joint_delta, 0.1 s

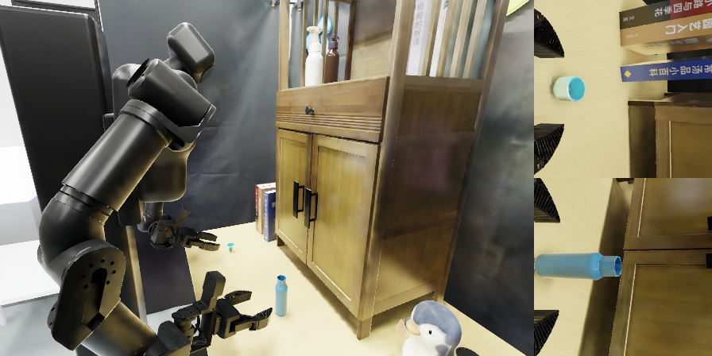R joints 37 -23 23 -70 -5 -51 -7, 198 -174 92, 91 33 -26, 35 -94 1, 85. L joints 0 43 -100 -60 32 -71 66, 163 280 59, 92 -3 -38, -3 -100 -1, 67. Camera -26 -759 644, 37 89 -27, 92 -39 0

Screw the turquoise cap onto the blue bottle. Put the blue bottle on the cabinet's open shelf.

R500500500500500500500501 L529483541524510496471499
